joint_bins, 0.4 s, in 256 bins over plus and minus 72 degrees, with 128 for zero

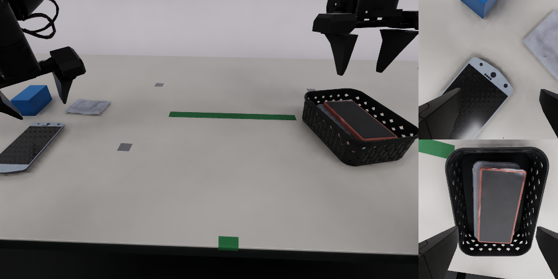R joints 10 122 96 -74 0 -1, 356 -257 137, -15 -4 -99, 21 -98 0, 79. L joints -2 98 47 -19 -5 -41, 328 341 60, 28 11 -95, 64 -76 10, 77. Camera -100 10 302, 81 1 -59, 2 -100 1

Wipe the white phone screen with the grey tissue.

128 128 128 128 128 128 255 127 147 156 108 129 100 249
